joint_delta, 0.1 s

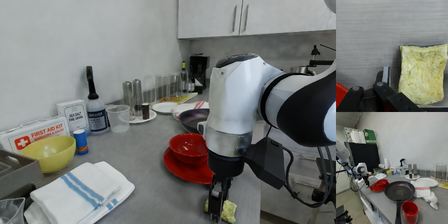R joints 14 21 13 -128 -11 148 37, 481 254 14, -1 0 -100, 2 100 0, 67. Camera 432 584 363, 47 -82 -32, -87 -49 -1

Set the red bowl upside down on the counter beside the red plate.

R498492502495503499498501
